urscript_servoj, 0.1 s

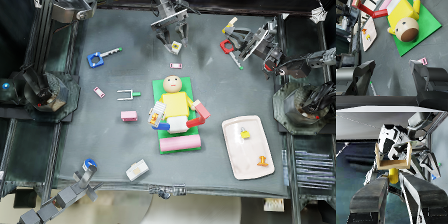R joints -36 -7 71 -4 -70 93, 196 -154 206, 52 85 8, 3 7 -100, 11. L joints 43 37 -15 -55 84 -7, 184 4 116, -69 -45 -56, 13 69 -72, 65. Camera -292 25 909, 28 0 -96, 5 -100 1
servoj([-0.6288, -0.1140, 1.2389, -0.0659, -1.2154, 1.6156]) # right
rq_move(215) # right
servoj([0.7451, 0.6422, -0.2688, -0.9628, 1.4615, -0.1274]) # left
rq_move(21) # left

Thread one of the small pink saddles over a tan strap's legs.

servoj([-0.6346, -0.0989, 1.2542, -0.0629, -1.2153, 1.6156]) # right
rq_move(255) # right
servoj([0.6928, 0.6321, -0.3263, -0.8267, 1.4466, -0.2993]) # left
